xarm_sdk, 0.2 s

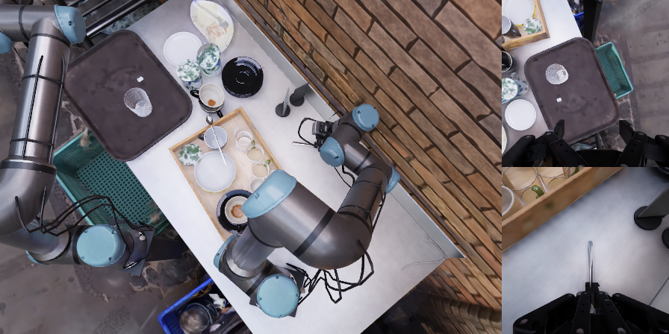R 517 -289 18, -5 26 -97, 99 13 -2, 7. L 509 522 316, 0 0 -100, -51 86 0, 87. Camera 94 -153 1291, 22 6 -97, 26 -96 0
right.set_servo_cartesian([517.2, -288.9, 17.9, -179.0, -15.1, 97.1])
right.set_gripper_position(67)
left.set_servo_cartesian([508.8, 521.7, 316.2, -179.8, 0.0, -149.0])
left.set_gripper_position(846)

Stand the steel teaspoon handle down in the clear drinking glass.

right.set_servo_cartesian([517.5, -288.6, 60.2, -179.3, -14.9, 97.2])
right.set_gripper_position(0)
left.set_servo_cartesian([508.8, 521.7, 316.1, -179.8, 0.0, -149.0])
left.set_gripper_position(850)
